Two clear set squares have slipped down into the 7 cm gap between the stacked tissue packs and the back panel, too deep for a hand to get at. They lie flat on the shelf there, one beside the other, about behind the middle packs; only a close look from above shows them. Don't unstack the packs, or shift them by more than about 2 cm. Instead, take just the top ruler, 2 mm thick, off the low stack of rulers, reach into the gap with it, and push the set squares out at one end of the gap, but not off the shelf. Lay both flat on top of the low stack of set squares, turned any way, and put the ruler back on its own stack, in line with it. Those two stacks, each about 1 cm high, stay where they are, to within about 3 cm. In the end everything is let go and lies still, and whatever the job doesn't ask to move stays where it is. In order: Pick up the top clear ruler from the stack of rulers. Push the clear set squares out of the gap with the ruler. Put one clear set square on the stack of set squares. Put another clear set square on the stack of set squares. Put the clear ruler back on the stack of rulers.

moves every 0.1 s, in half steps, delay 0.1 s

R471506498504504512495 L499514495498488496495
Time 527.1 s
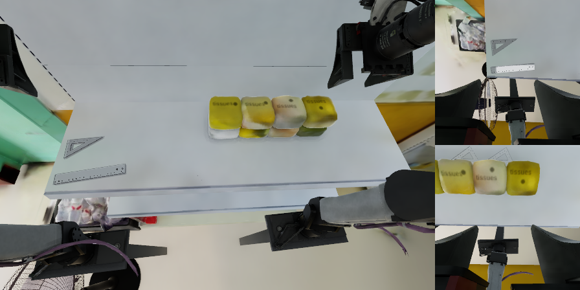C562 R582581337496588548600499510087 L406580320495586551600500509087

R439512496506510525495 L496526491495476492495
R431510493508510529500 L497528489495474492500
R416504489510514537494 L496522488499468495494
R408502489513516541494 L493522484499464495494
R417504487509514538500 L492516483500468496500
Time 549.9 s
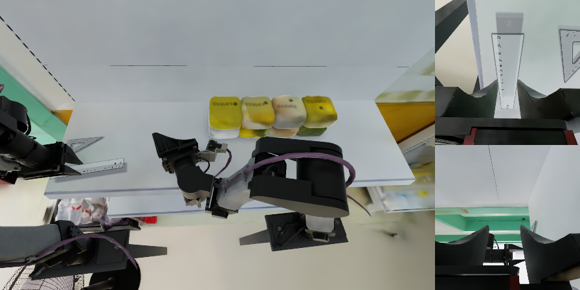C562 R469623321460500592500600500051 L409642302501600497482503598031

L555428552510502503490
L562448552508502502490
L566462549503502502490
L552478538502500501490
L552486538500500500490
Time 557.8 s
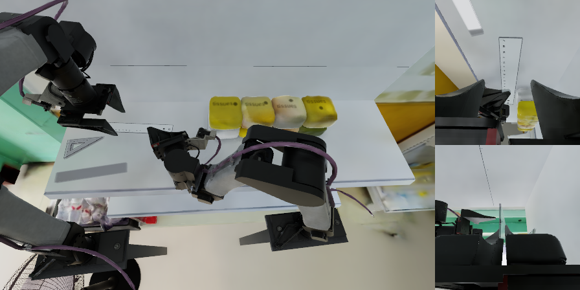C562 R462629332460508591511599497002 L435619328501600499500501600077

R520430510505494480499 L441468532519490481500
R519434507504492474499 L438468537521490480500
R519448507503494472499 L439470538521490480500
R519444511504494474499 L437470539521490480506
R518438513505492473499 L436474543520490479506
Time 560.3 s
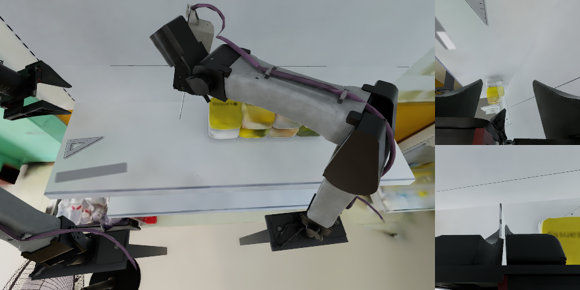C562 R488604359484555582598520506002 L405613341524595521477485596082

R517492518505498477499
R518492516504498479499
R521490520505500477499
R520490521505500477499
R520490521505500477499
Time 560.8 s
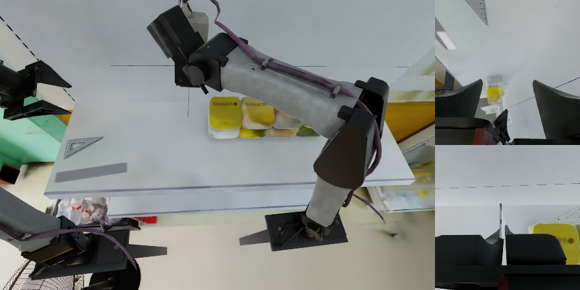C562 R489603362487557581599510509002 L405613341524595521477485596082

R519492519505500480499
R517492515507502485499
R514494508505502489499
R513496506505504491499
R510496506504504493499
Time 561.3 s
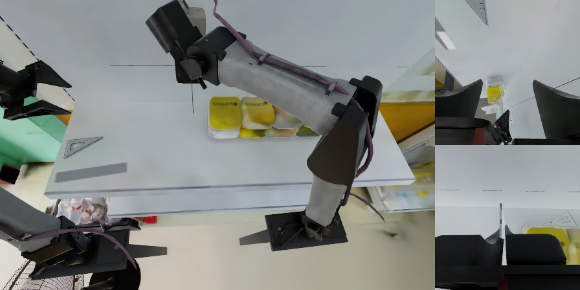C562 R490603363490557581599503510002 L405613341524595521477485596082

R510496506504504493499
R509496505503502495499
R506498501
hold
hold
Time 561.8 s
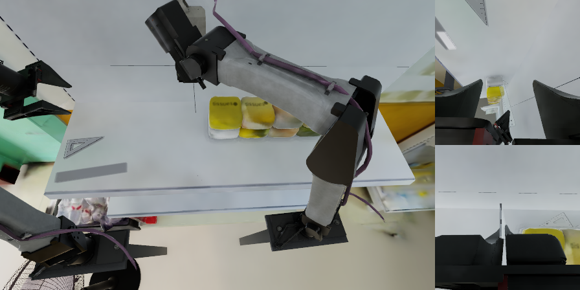C562 R492602364492556582600500509002 L405613341524595521477485596082

hold
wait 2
R501510514505500499499
R503522530511498497499
R506526525508498495499
R516542519503498488499
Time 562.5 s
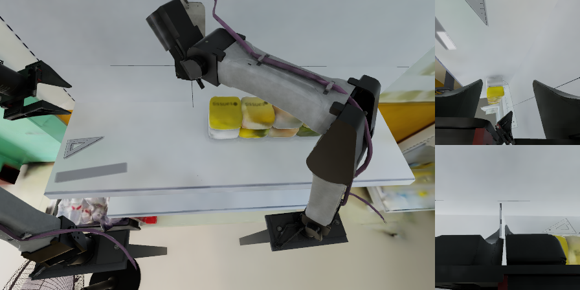C562 R491601368491552585600502509002 L405613341524595521477485596082

R510536522505498491499
R509538524505498491499
R511538513502498489499
R510538511501498491499
R506536509502498492499
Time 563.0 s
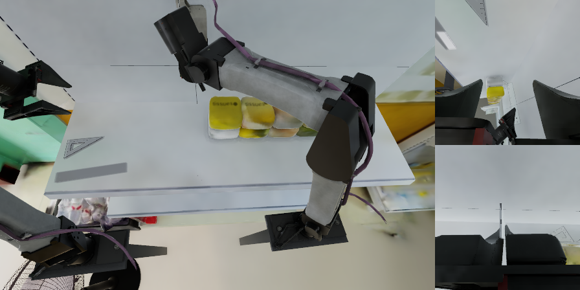C562 R492604372492547588600499510002 L405613341524595521477485596082

R507538511502498492499
R508538510501498491499
R507538511500498493499
R507538511500498493499
R506536506500498493499
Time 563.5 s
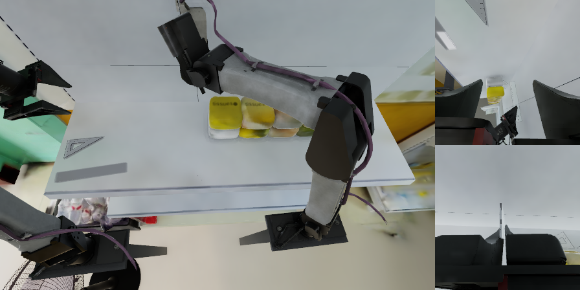C562 R492606376492543590599498510002 L405613341524595521477485596082

R504534500497498493499
R504530498496498495499
R502526497
R502526497
R502526497
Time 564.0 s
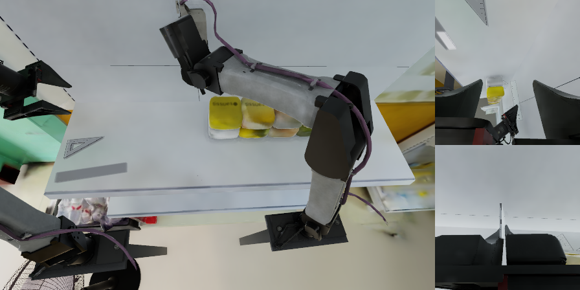C562 R493607376492543590599496511002 L405613341524595521477485596082

R502522497
R501514498
R498506499
hold
hold
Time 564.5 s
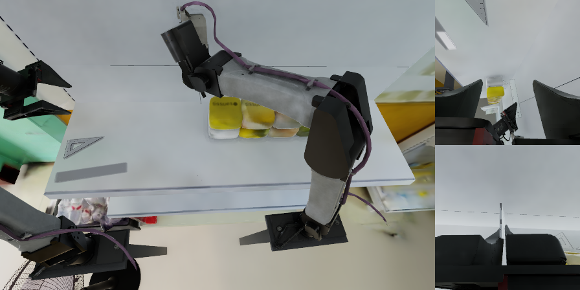C562 R493610376493545589599495511002 L405613341524595521477485596082

hold
R514500499
R532500501
R548496501
R553474502
R552450499508498507499
R550440498509498508499
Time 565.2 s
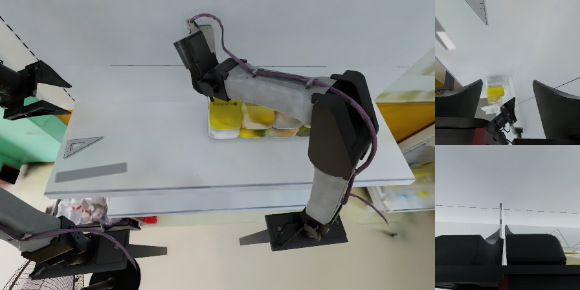C562 R502617377495548587599492511002 L405613341524595521477485596082

R560446497508498507499
R569454498507498504499
R580460499505498503499
R583460499507496504499
R556460497507494504499
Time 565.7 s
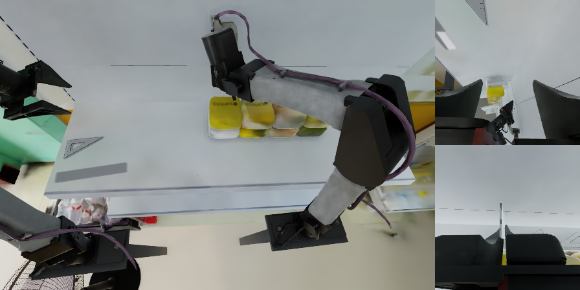C562 R515615378496548588599492509002 L405613341524595521477485596082

R554460496505494503499
R559464496505494503499
R550466495505494503499
R555462498508496502499
R559462496508494502499
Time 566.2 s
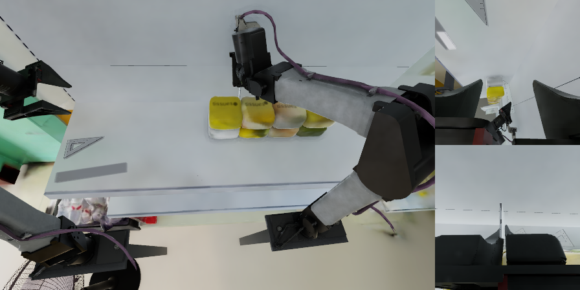C562 R530615379496548588599492509002 L405613341524595521477485596082

R548466494508494502499
R555464498508494502499
R558466498506494501499
R547468496505494503499
R550468495508494502499
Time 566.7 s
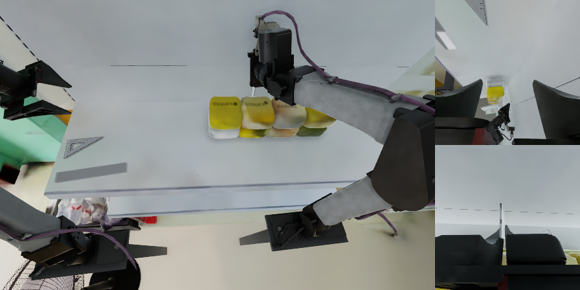C562 R542615379497548588599491509002 L405613341524595521477485596082

R547470496508492502499
R543472495506494501499
R526484492507494497499
R508494486508494495499
R503498483508494495499
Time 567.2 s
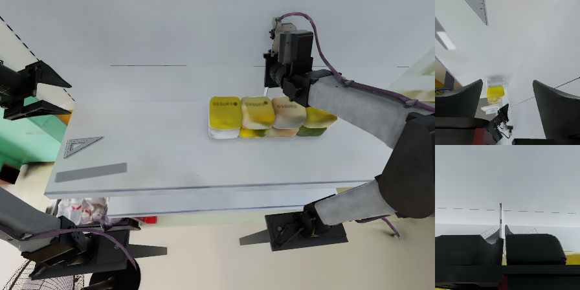C562 R552616379497547588599490509002 L405613341524595521477485596082

R501498487507496497499
R499490490508496498499
R497490489505498499499
R497492489
R499496490
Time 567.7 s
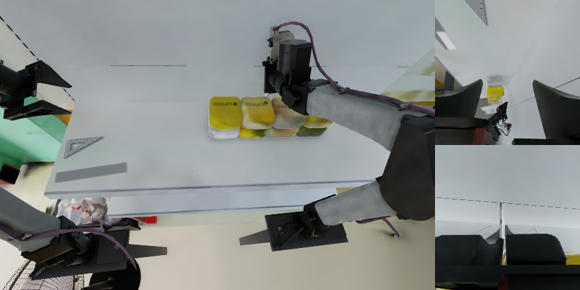C562 R553619378496546589599487511002 L405613341524595521477485596082

R499502490
R499506490
R499512490
R500512488
R500510488
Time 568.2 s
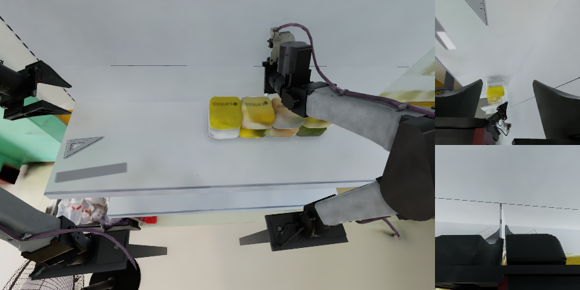C562 R553619379496544590599487511002 L405613341524595521477485596082

R498510487
R498510487
R500510488
R500510488
R500510488
R502510489
R501510491
R500510493
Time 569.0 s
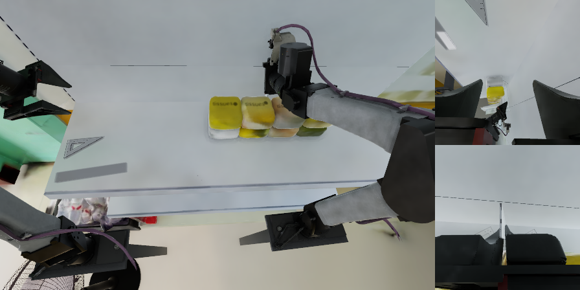C562 R553619378496543590599487511002 L405613341524595521477485596082

R499510495
R499508495
R498508496
R499506497
R499506497
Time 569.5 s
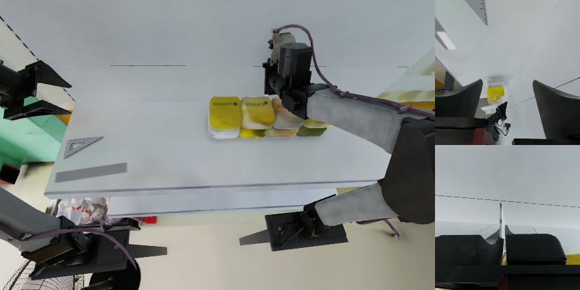C562 R553619378496543590599487510002 L405613341524595521477485596082

R498506499
R498506499
R498506499
R498506499
R498506499
R498506499
R498506499
R498506499
R473504498500498500499
R447504496500496500499
R425504496500494500499
R413502501500492504499
R403502502499490509499
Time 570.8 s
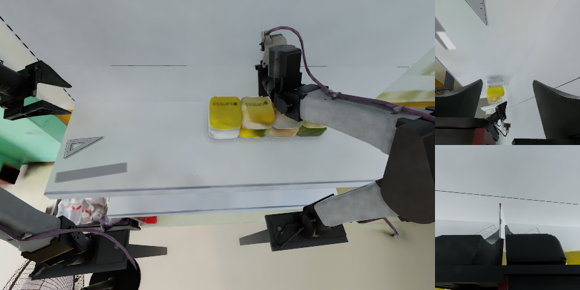C562 R548619376499543590598482509002 L405613341524595521477485596082

R397500503499490513499
R390498503500488516499
R386498503499486518499
R385498500497480520499
R383496499499476521499
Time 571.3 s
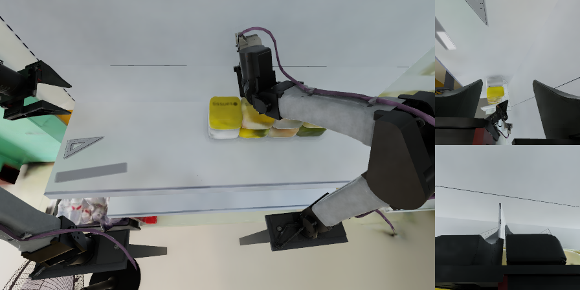C562 R534620375499544590597477512002 L405613341524595521477485596082

R379496499498474522499
R376498497496470521499
R372498495496466521499
R371498492495462520499
R368500490495458520499
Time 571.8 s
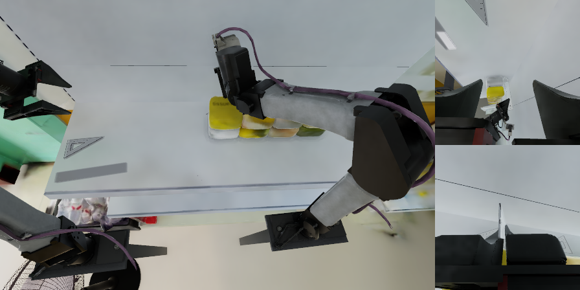C562 R517620374490544589595477522002 L405613341524595521477485596082

R367498487495454520499
R366500482493450519499
R363500475493446519499
R365500465494446517499
R368500455492446516499
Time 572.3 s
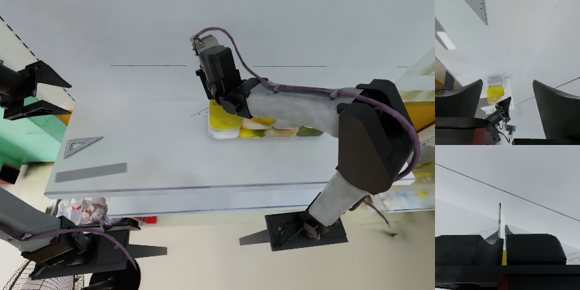C562 R504620372475544586590478538002 L405613341524595521477485596082

R373500451492452516499
R377500451492458516499
R385500451493466515499
R390500450493474515499
R396500451493478515499
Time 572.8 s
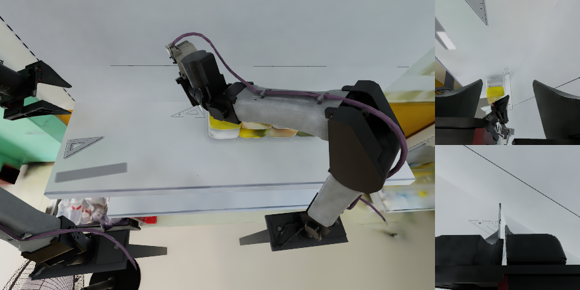C562 R488620365459545580582480554002 L405613341524595521477485596082

R401500454493482515499
R406500455492486514499
R406498455492488514499
R406498455493490515499
R408498456493490515499
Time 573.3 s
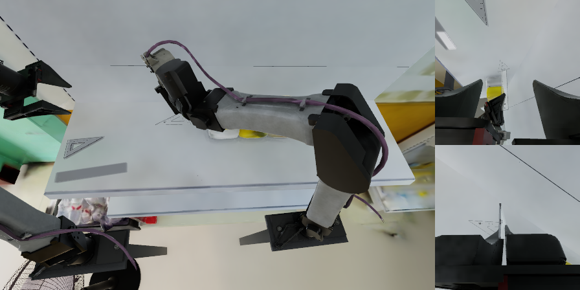C562 R475620357454545577578480559002 L405613341524595521477485596082

R413498459493490515499
R418498462493490515499
R425500466493490515499
R438500474492490514499
R442500476491490515499
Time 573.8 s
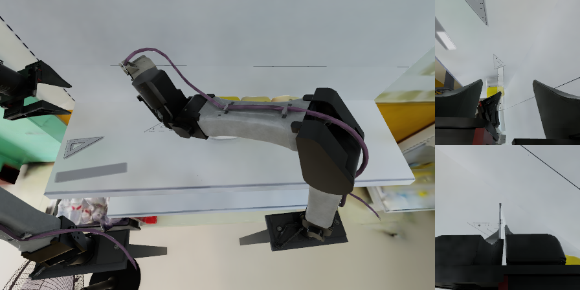C562 R465620351454545577578478559001 L405613341524595521477485596082

R442500476491490515499
R439500473492490516499
R439500473492488516499
R441500474491488515499
R441500474491488515499
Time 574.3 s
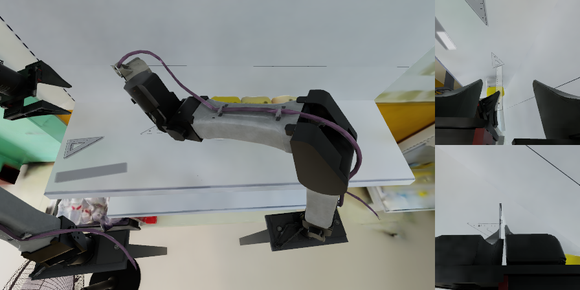C562 R463620350454544577578478559002 L405613341524595521477485596082

R441500474491488515499
R445500476491488515499
R449500480491488515499
R452500483491488515499
R454500484492490514499
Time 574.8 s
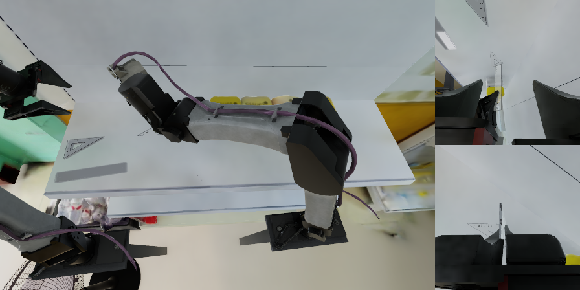C562 R461620348454545577578479559002 L405613341524595521477485596082

R454500484492488514499
R457500483493488515499
R463502484493490512499
R466502486493490512499
R466502486493490512499
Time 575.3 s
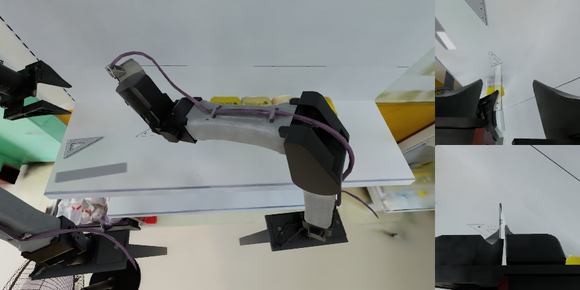C562 R459620348453545576578480560002 L405613341524595521477485596082

R471502487494490510499
R478504489496492507499
R484504492497494505499
R490504494496494502499
R495504497
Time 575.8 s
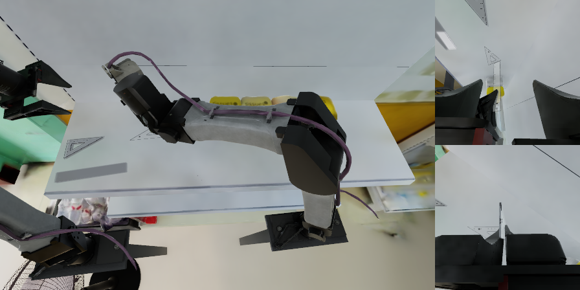C562 R456620347448544574577485563002 L405613341524595521477485596082

R498504499
R502504501
R503504502
R503504502
R505504503
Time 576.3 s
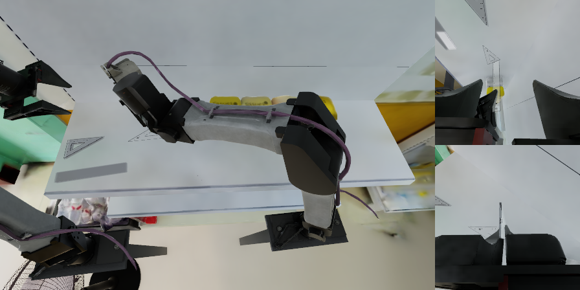C562 R455620346446544572576487564002 L405613341524595521477485596082

R506504501
R505504503
R505504503
R505506503
R510484506
R515462509
R530450528503512499499
R547438550505522503499
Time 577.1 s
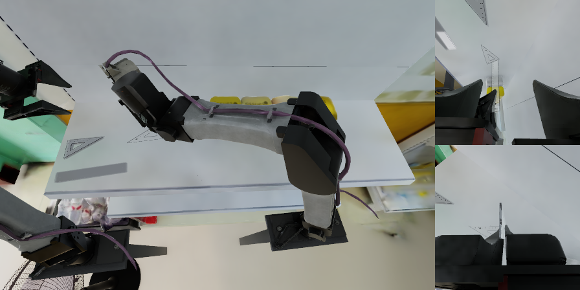C562 R454620345445547569574489566002 L405613341524595521477485596082

R569438575507536504499
R584436593509546505499
R586436597512548503499
R598434609516554500499
R605432616519560500499
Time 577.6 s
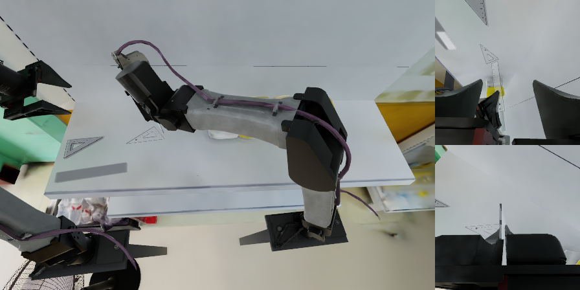C562 R459619349452551571581496558002 L405613341524595521477485596082

R591432600522550499499
R583432590523546500499
R589430592523548497499
R604428603521554496499
R596426596523548497499
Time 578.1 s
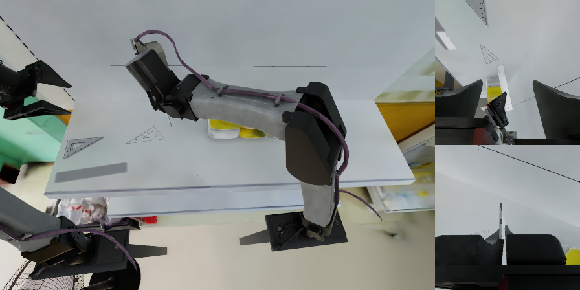C562 R467620358465553577591499542002 L405613341524595521477485596082

R584426581524542496499
R586428571524538496499
R595426572524538496499
R594428569523534493499
R597428564523534493499
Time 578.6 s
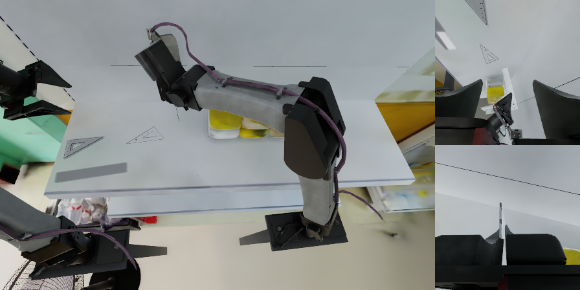C562 R475620367476553581596500528002 L405613341524595521477485596082

R593428554523530493499
R595428548524528491499
R591428546522526490499
R594430545522526487499
R592430544522526487499
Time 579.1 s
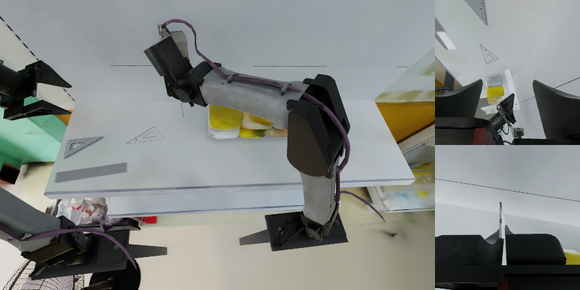C562 R479620369479552583597502524002 L405613341524595521477485596082

R593430543522526487499
R596430542522526487499
R596430542522524487499
R596430542523524486499
R591430539523524486499
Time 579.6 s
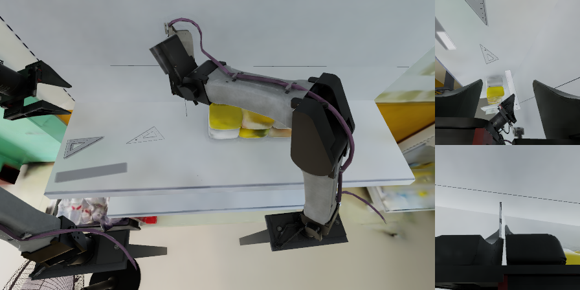C562 R483620371481552583598502521002 L405613341524595521477485596082

R583430537523522486499
R578430533523522486499
R578430533523522486499
R577430535523522486499
R577430535523522486499
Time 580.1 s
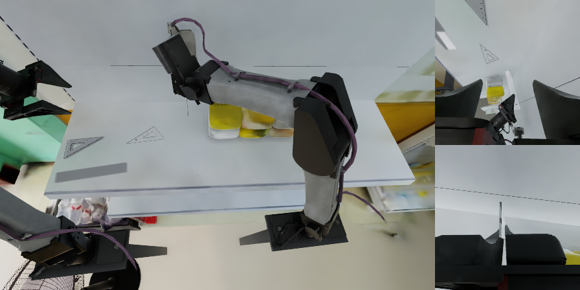C562 R484620372482552584598502520002 L405613341524595521477485596082

R567430532522520487499
R549432520520514491499
R527438509516510496499
R516454505513508498499
R507478504507506500499
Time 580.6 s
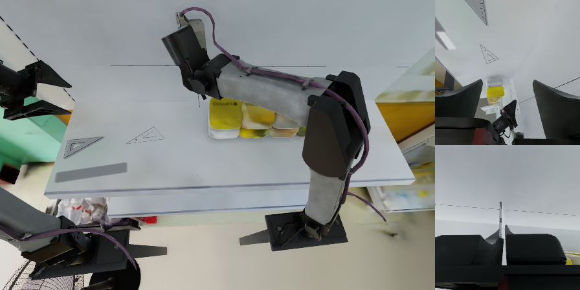C562 R493611375491546589599495513002 L405613341524595521477485596082

R501494503
R495498501
R493500500
R493500500
R495500501
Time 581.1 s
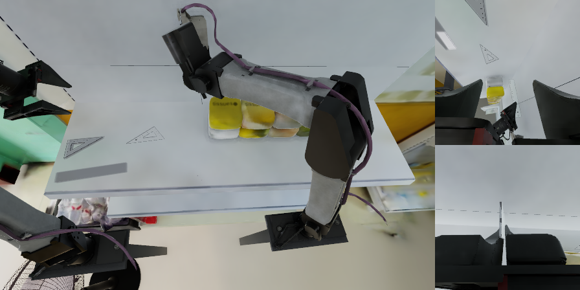C562 R494611376493544589599494511002 L405613341524595521477485596082

R495502501
R496502502
R496502502
R496502500
R496502500
R513502501
R531500503
R545504499
R559502499
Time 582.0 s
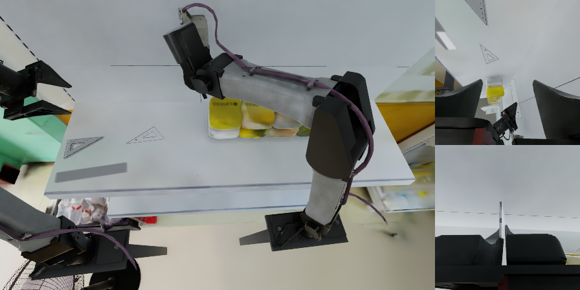C562 R496611376493544590599495510002 L405613341524595521477485596082

R562494498
R560494497
R568498497497496498499
R578502496496496495499
R586504496496494495499
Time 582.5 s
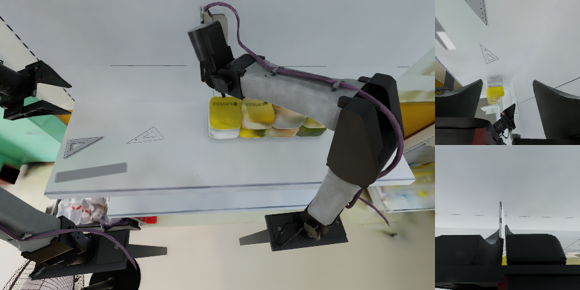C562 R509610378494544590600496509002 L405613341524595521477485596082

R589504496498494496499
R562504494498494496499
R561508492496492495499
R565510493496492495499
R556512492496494495499
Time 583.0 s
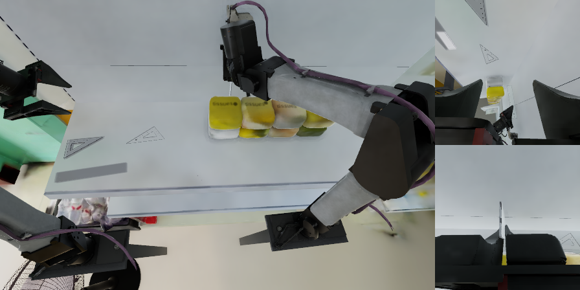C562 R522609379494544590600496508002 L405613341524595521477485596082

R562506494498494496499
R565508493498492496499
R555510491498492496499
R556510492498492496499 L525516501498502503500
R559512491495492497499 L550532502495502509500
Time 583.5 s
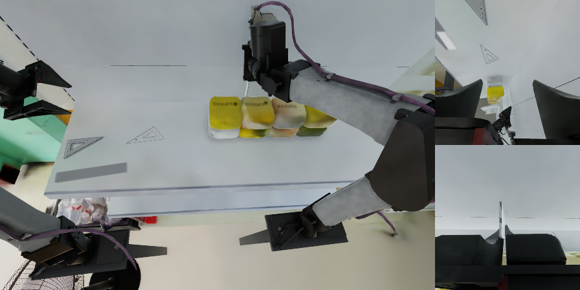C562 R536609380495543590600495508002 L405614341523595521477484596082

R555514491495492497499 L553532497491500506500
R559510491497494498499 L566528491490500508500
R560512490497492498499 L564526495494498513500
R550512491497492498499 L552520492495498511500
R555512491498492496499 L557520490494496510500
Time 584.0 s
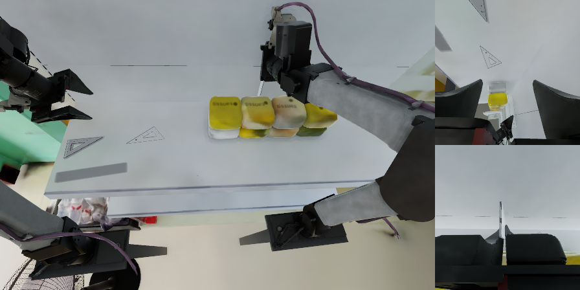C562 R551609380497544590600494506002 L418623342520597514481490598082

R557512490498490496499 L561522492494496513500
R550514491495490497499 L552518492495496511500
R555512491497490498499 L556520492495496511500
R557512490497490498499 L558524493494496513500
R547514489497490498499 L549520492495496511500
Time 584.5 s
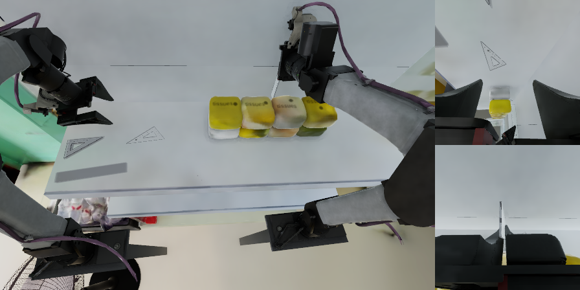C562 R563609381497544590600494507002 L429629343514599510482493598082

R548512490497490498499 L555526494494498513500
R552514492497490498499 L557536495492496514500
R546514490497490498499 L549536492493496512500
R546514490497490498499 L550546491488496512500
R541514490498488499499 L546550490488496512500
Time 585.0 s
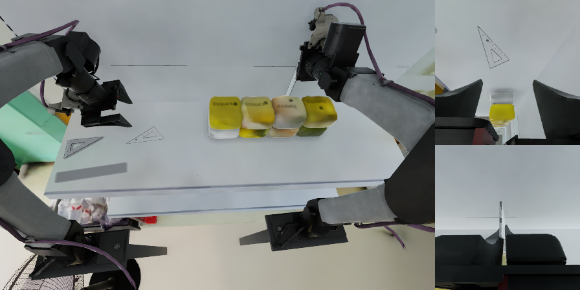C562 R576609382497544590600493507002 L441633343509599508484493598082

R544514489498490499499 L546550493488496512500
R525514490496490500499 L532536494490496508500
R516516489496490500499 L525530494492496509500
R515514490496490500499 L523524497495498509500
R520516491496492500499 L526522499495500509500
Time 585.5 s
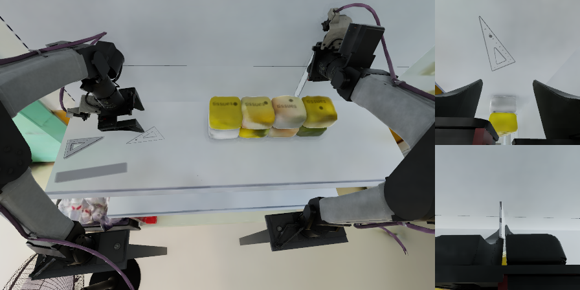C562 R584609382496543590599492508002 L448639342504600503483498599082

R517516492496494500499 L523518500496500507500
R511516493496492500499 L518514504499498506500
R509516494496492500499 L518508504500498507500
R510516495495494501499 L518508504500500507500
R510516495495494501499 L520510505
